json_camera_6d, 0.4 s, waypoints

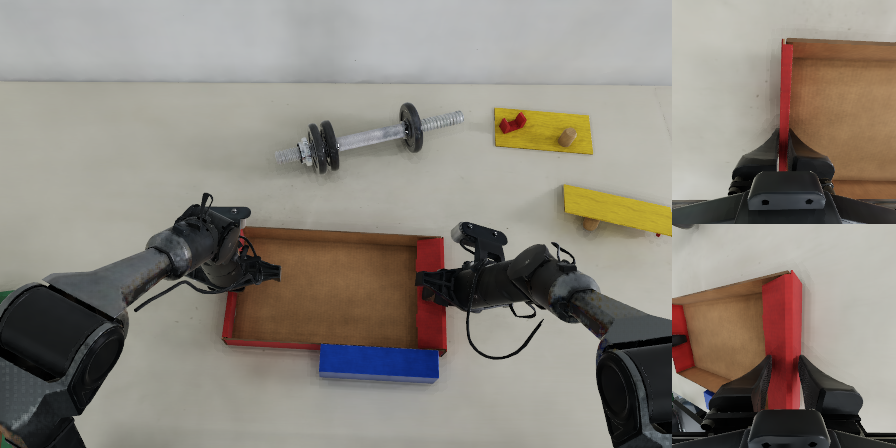R 166 113 907, -41 22 88, 90 24 36, 35. L -168 97 926, -2 39 92, 100 6 0, 8. Camera 909, 1 -42 -91
{"right": {"position": [0.166, 0.113, 0.907], "rotation": [0.138, -0.944, 0.300, 0.902, 0.245, 0.357], "gripper": 0.035}, "left": {"position": [-0.168, 0.097, 0.926], "rotation": [0.052, -0.921, 0.387, 0.998, 0.055, -0.003], "gripper": 0.008}}

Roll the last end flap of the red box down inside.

{"right": {"position": [0.166, 0.116, 0.916], "rotation": [0.087, -0.938, 0.336, 0.986, 0.128, 0.103], "gripper": 0.029}, "left": {"position": [-0.162, 0.095, 0.928], "rotation": [0.047, -0.928, 0.370, 0.999, 0.044, -0.017], "gripper": 0.000}}
